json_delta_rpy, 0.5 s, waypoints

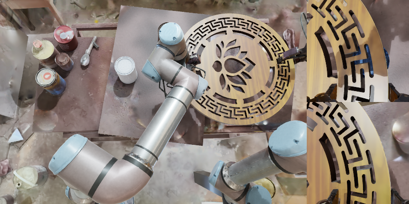R 588 -512 276, 0 34 -94, 0 -94 -34, 88. L 591 -46 253, -1 -32 -95, -1 95 -32, 88. Camera 214 160 1171, 24 -6 -97, -7 -100 4

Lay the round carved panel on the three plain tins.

{"right": {"position": {"x": 10.6, "y": 41.2, "z": -4.7}, "rotation": {"roll": 0.6, "pitch": -0.1, "yaw": 0.2}}, "left": {"position": {"x": 7.4, "y": 31.8, "z": 1.7}, "rotation": {"roll": -1.1, "pitch": -0.4, "yaw": -0.5}}}
